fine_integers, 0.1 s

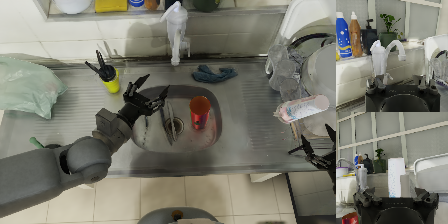R 340 -404 250, 92 34 17, 36 -93 -8, 94. L 474 71 344, 81 -54 -22, -55 -84 2, 70. Camera 100 56 955, 41 -1 -91, -4 -100 0
33983,-40412,25024,-18121,-2454,-21273,9409,47387,7068,34417,21142,-6160,16814,7005

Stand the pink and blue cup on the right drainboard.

34227,-40909,25135,-18323,-2855,-21518,9280,47281,6888,35441,20598,-6321,17054,7110
